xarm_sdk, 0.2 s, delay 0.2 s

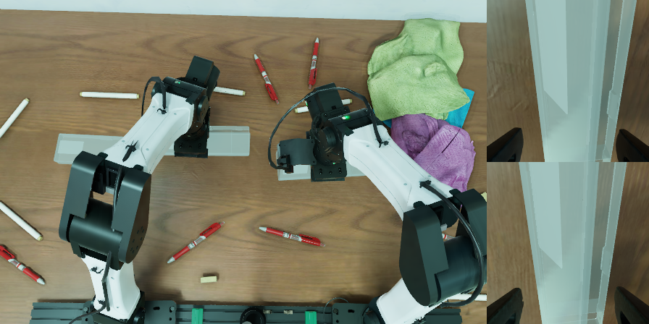R 331 -142 73, 14 -2 -99, 99 8 14, 61. L 378 134 71, 12 1 -99, 99 -2 12, 62. Camera 37 40 930, 32 -2 -95, 1 -100 2
right.set_servo_cartesian([331.2, -142.0, 73.5, 172.1, 1.8, 94.4])
right.set_gripper_position(575)
left.set_servo_cartesian([378.1, 133.7, 71.0, 173.3, -0.8, 89.1])
left.set_gripper_position(582)

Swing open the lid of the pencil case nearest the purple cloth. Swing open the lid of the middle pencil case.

right.set_servo_cartesian([330.3, -137.6, 69.0, 173.6, 0.4, 94.4])
right.set_gripper_position(108)
left.set_servo_cartesian([379.7, 132.7, 69.6, 173.7, 0.0, 89.8])
left.set_gripper_position(102)
